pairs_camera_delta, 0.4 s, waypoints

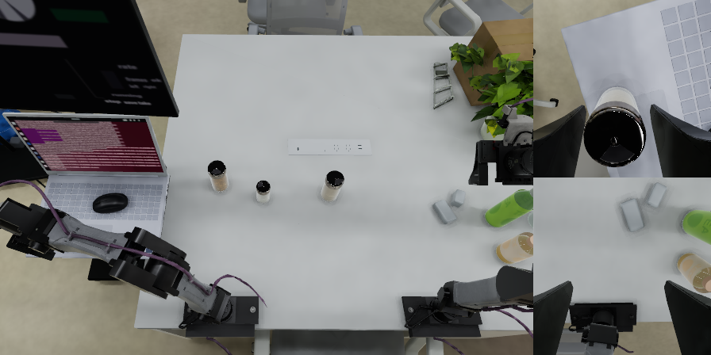R 545 4 849, 1 2 100, 100 0 -1, 87. L -563 160 917, -61 15 77, 28 -88 39, 61. Camera 1064, 1 -46 -89

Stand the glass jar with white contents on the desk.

R: position x=+0 y=+0 z=+0 | L: position x=+4 y=+8 z=+8 rotation rx=-0.6 ry=+0.4 rz=-0.8 grip=-41
